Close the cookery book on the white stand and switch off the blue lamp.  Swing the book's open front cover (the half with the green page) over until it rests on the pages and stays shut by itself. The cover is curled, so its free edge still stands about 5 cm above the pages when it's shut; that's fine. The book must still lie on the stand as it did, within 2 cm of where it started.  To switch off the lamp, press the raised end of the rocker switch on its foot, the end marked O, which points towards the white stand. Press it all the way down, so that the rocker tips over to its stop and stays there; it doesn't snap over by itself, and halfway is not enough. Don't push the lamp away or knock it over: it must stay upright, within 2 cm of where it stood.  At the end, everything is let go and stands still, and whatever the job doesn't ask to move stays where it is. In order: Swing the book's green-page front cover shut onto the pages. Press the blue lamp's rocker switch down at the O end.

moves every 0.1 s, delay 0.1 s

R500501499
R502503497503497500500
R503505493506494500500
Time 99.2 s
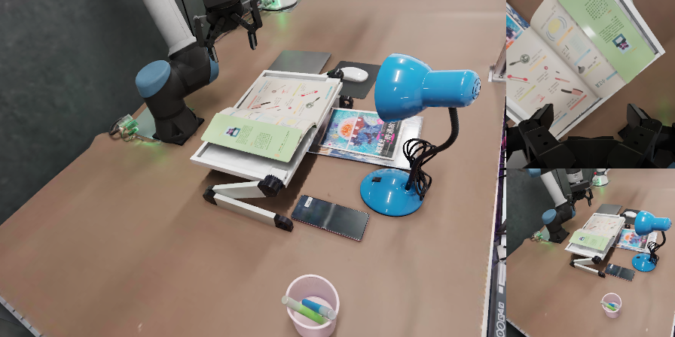C546 R475578416499600499406498465085

R505509489510491500500
R507513484514487500500
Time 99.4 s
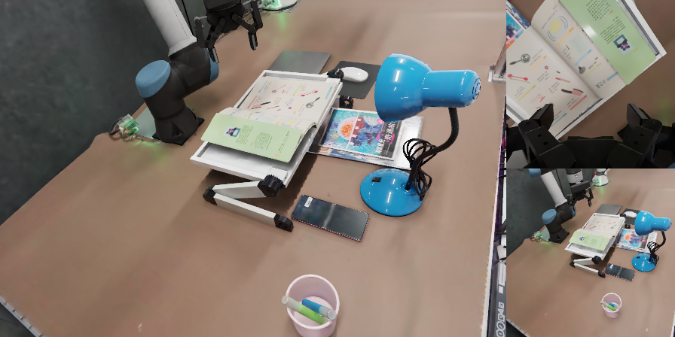C546 R476578415499600501407499462085

R509517479518484499500
R510520473521481497500
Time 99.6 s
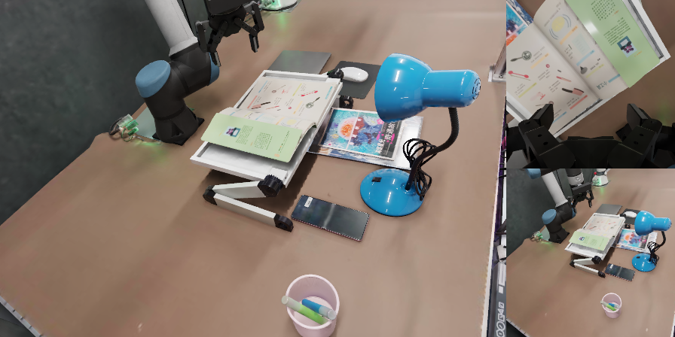C546 R477580413498600507410501457085

R511523468524479494500
R511525464527478490500
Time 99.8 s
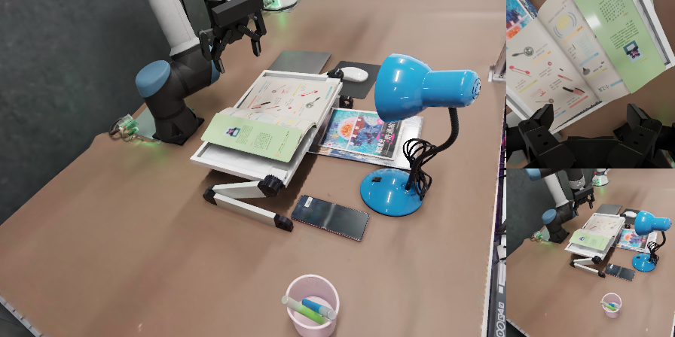C546 R478582410498599516414507450085

R511526459528478487500
R510527455529478483500
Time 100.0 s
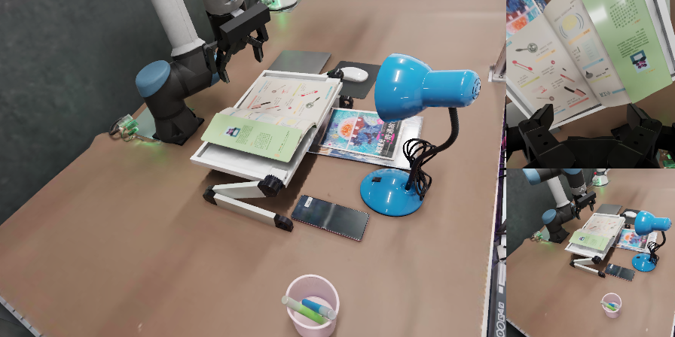C546 R480585405500596527419516443085

R508528452528479479500
R506528449527481475500
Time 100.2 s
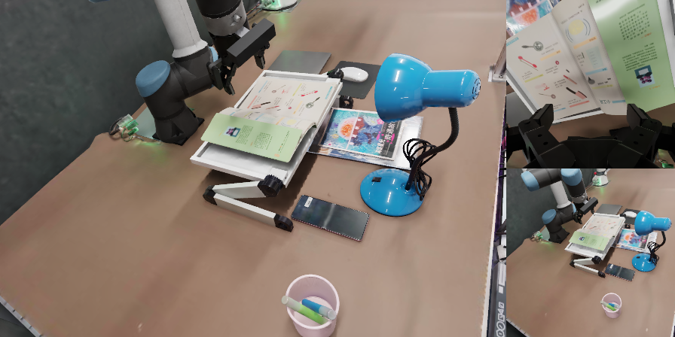C546 R481588400504592538426528439085

R504528447525483472500
R502528446523486470500
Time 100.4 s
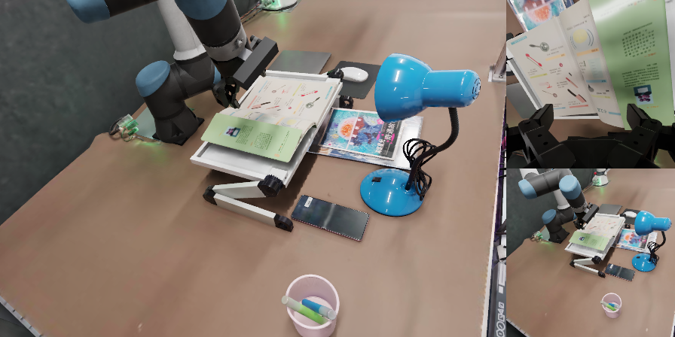C546 R482592394509587549435543437085

R500527445521489469500
R498526447518491469500
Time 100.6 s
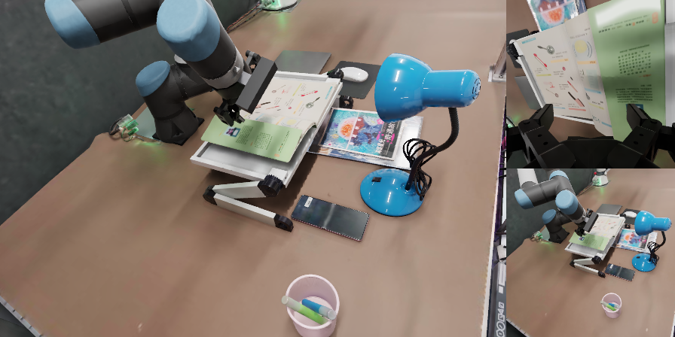C546 R482595387516580558445556438085

R496525449515494470500
R495523454512496473500
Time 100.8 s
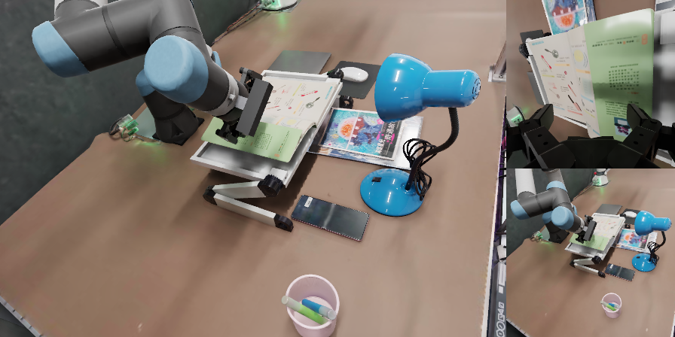C546 R482598381524573564455567441085

R494520459509498476500
R494516467507499480500
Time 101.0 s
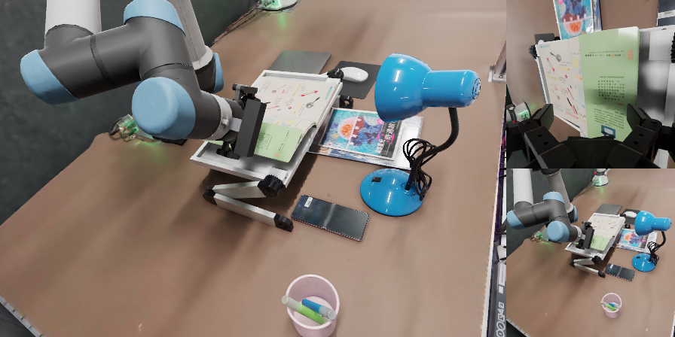C546 R482600375531567568464574444085

R495512476505500485500
R496508484503500491500
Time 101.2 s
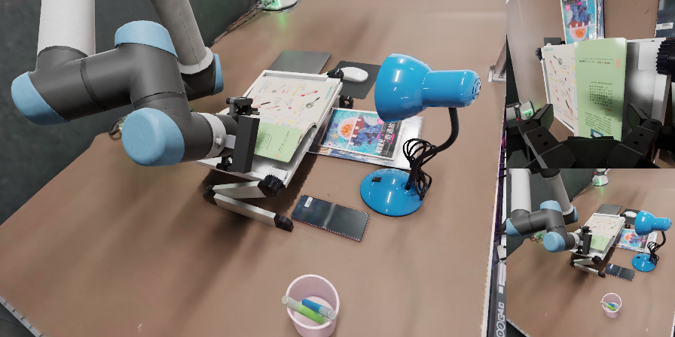C546 R481602372535562570470578445085

R498505491502500495500
R498503495
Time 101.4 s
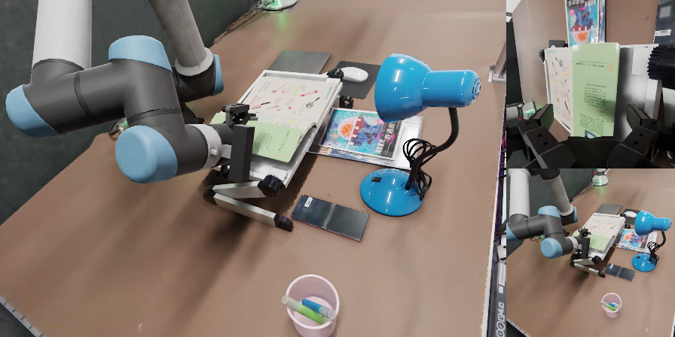C546 R481603370538560570473580446085

R499502498
hold
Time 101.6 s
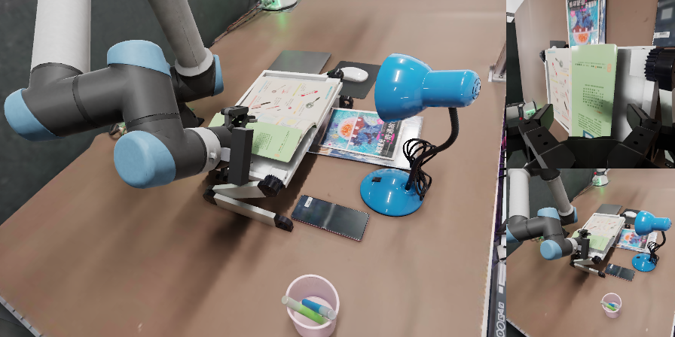C546 R481603369538560570474580446085

hold
hold
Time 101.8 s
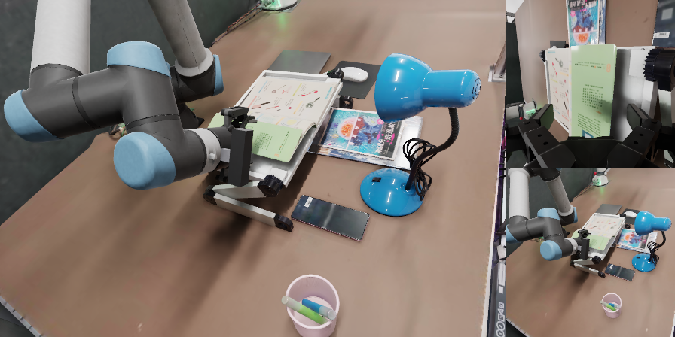C546 R480604369538559571474581447085

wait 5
R501505502501500499500
R502510504502501499500
R504515507503501498500
R505518509503501498500
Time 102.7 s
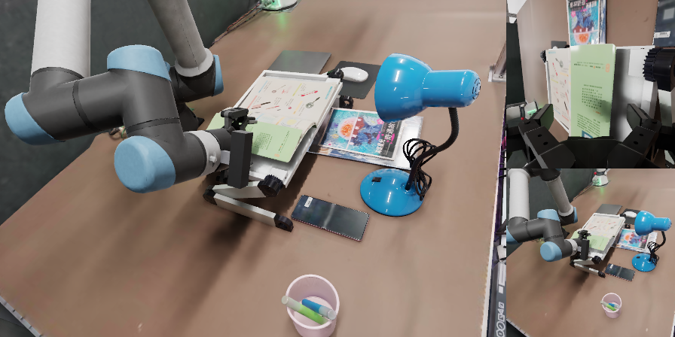C546 R481605370539558571474581448085

R507518512
R508517515
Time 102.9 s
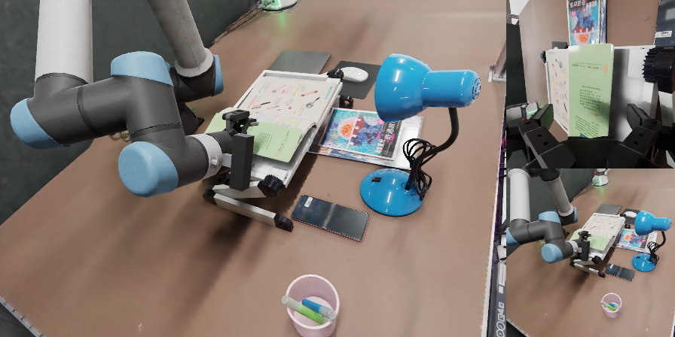C546 R481606370540557572474582449085

R510514517
R511512519
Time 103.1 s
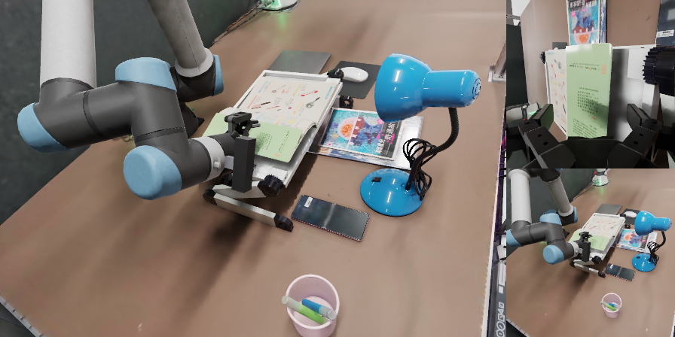C546 R482609372540556572475583449085

R512508521
R512505522
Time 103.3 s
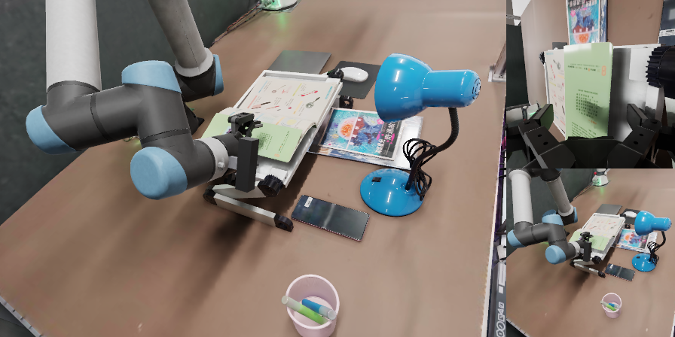C546 R483610374540556572475583450085

R511498520499499501489
R509492518498499501489
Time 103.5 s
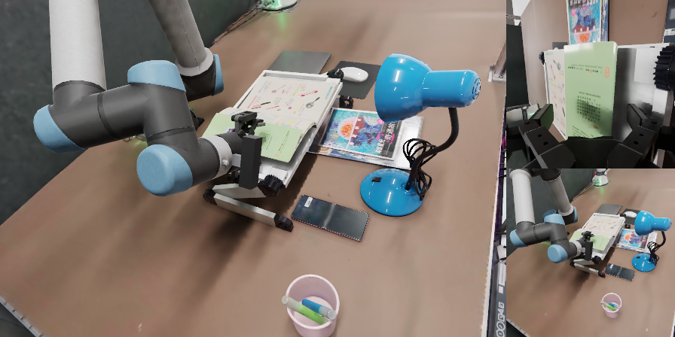C546 R484611376540556572475583450085

R507486514496500502482
R505482511494500503483
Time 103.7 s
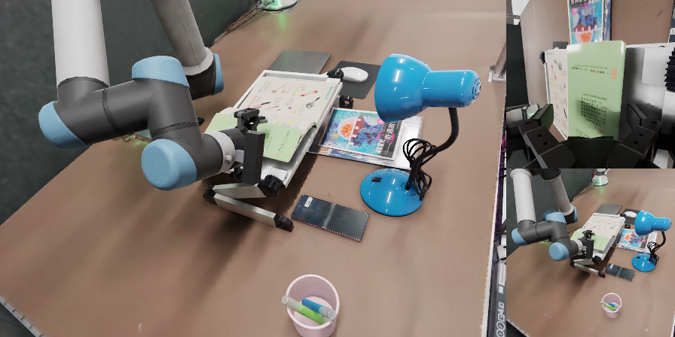C546 R485610378540557572474582449075

R504479509492500504487
R504478508490500505488
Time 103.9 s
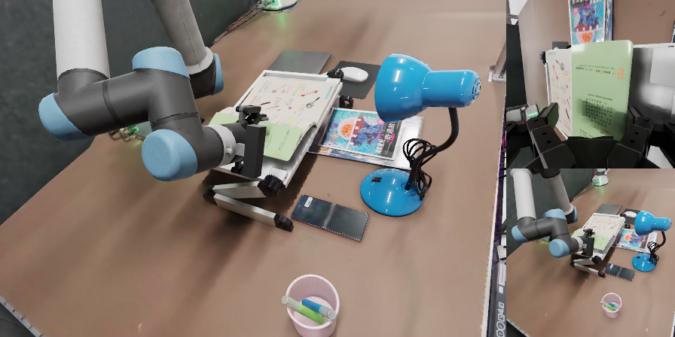C546 R486608379539559570473581447067

R504478509490500505489
R504478510490500505489
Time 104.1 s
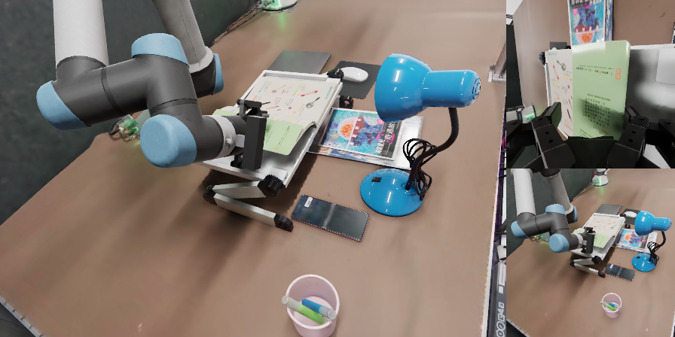C546 R486605380538563568472578444062

R505478511490499505487
R505479513490499506487
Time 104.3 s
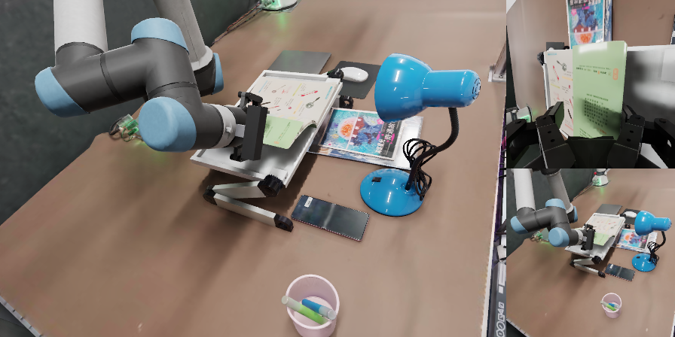C546 R487603381537566565470575441057

R506479514490499506492
R506480514490500505493
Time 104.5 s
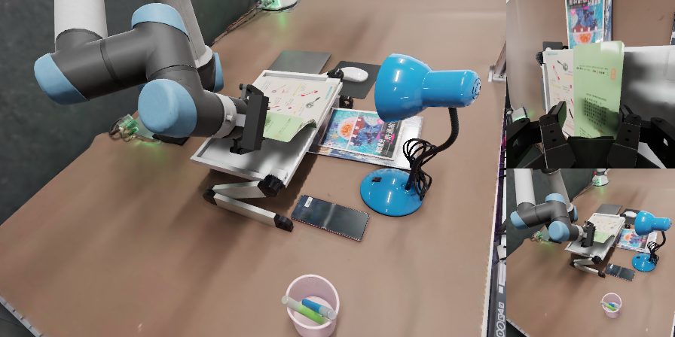C546 R487600382535569563468572438049

R507481515490500505493
R507482516490500505493
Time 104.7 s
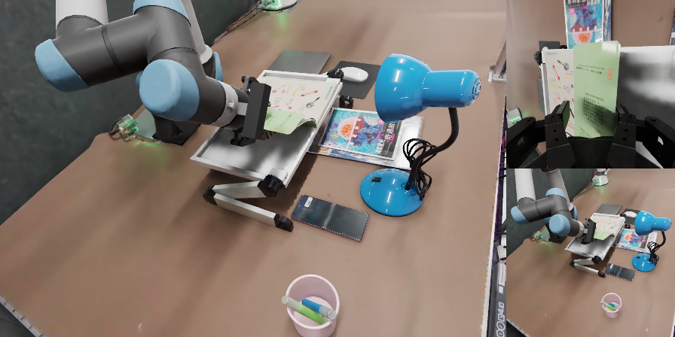C546 R488598384534572560467569436048

R507482516490500505493
R507483516490500505490
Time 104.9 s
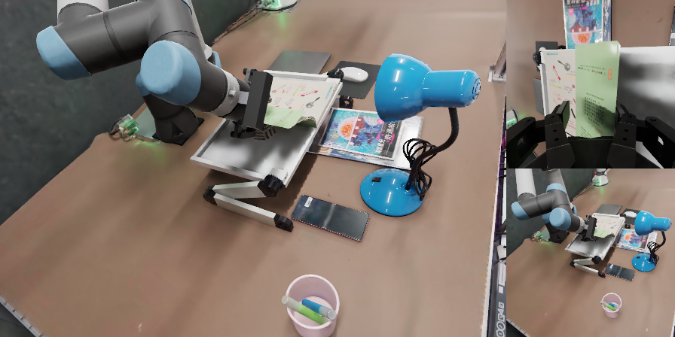C546 R489596385533575557465566433042

R508484517491500505494
R508484518491499505494
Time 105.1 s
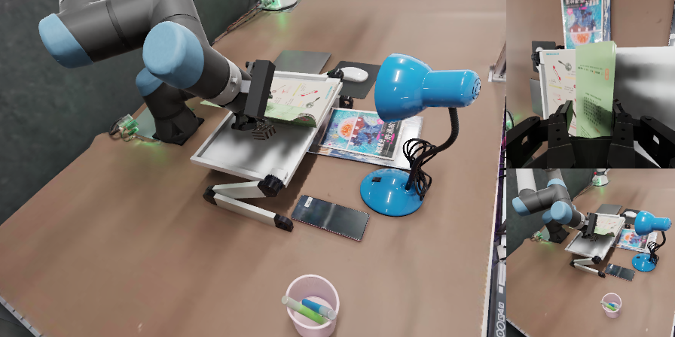C546 R490594387531578554464562431042

R509485519491499505495
R509486519491499505500
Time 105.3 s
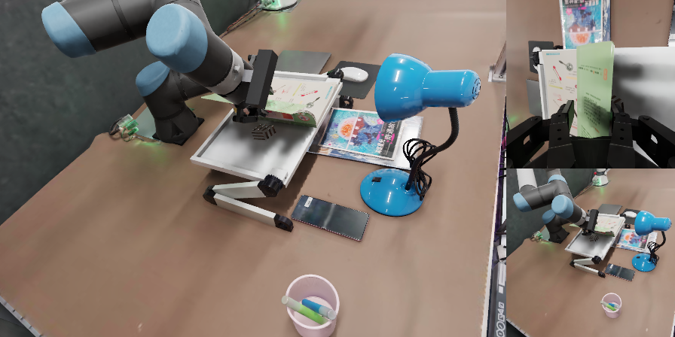C546 R491592389529581551463559429036

R509487520491500505500
R509488520491500505500
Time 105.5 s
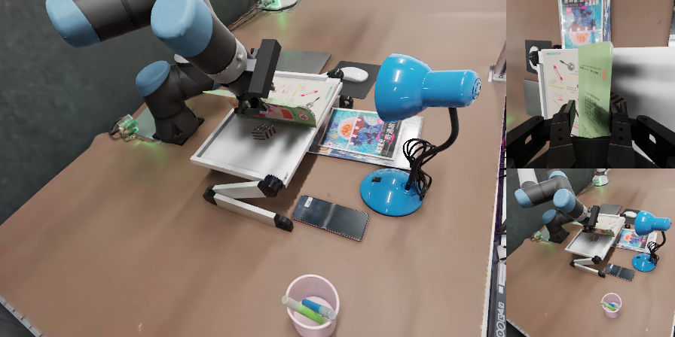C546 R492590391528583549462556426036

R510489521491500505500
R510490520491500504500
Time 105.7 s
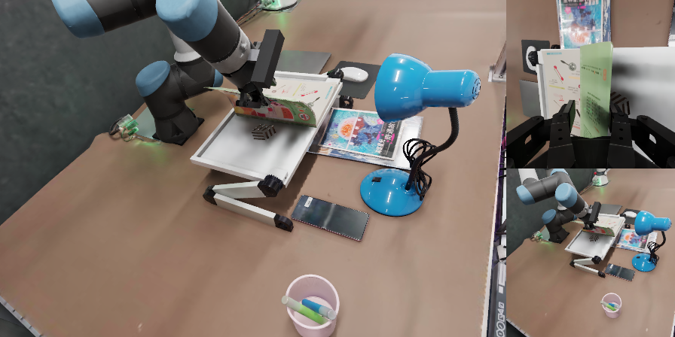C546 R493589393526585546460552425036

R510491521491500504500
R510492521491500504500
